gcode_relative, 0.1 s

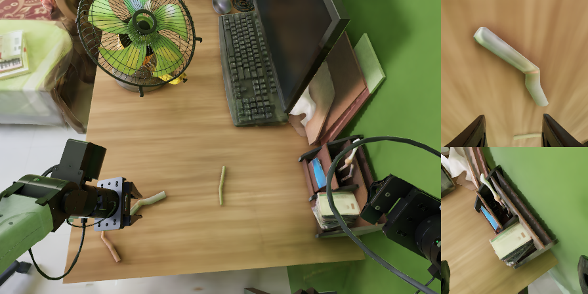R 164 -348 300, 57 -28 -77, -53 -84 -9, 98. L 246 105 58, 10 -40 -91, 99 1 10, 43. Camera 95 -61 675, 43 -6 -90, -7 -100 3

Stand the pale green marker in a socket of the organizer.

T1 G91 G1 X-0.3 Y-0.5 Z-0.2 A0.1 B0.0 C-0.2 S98.2
T2 G91 G1 X-0.6 Y3.1 Z-0.1 A0.1 B0.6 C0.9 S44.4
